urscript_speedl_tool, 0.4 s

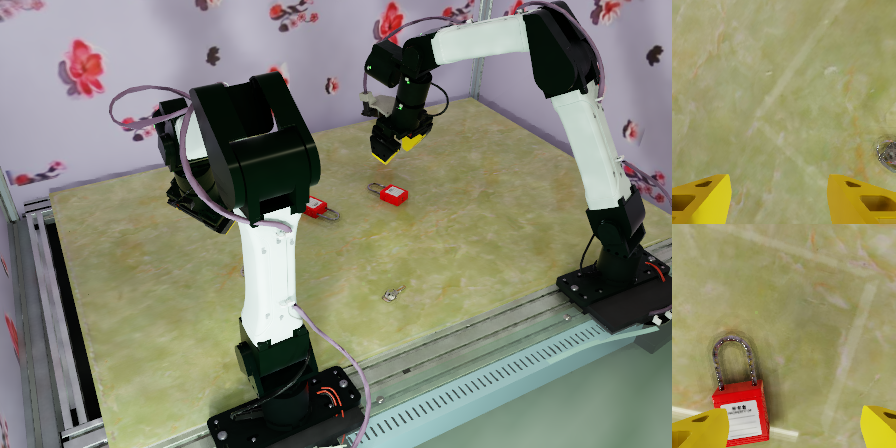R 123 607 1108, -14 97 22, 71 -6 70, 65. L -218 587 849, -7 85 52, 87 31 -39, 47. Camera 693, 0 58 81, 100 0 0

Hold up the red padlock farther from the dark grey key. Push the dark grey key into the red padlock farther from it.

speedl(in_tool([0.035, -0.057, 0.046, 0.11, -0.27, -0.16]), a=5) # right
rq_move(81) # right
speedl(in_tool([0.015, 0.042, 0.026, -0.37, -0.28, 0.55]), a=5) # left
rq_move(127) # left
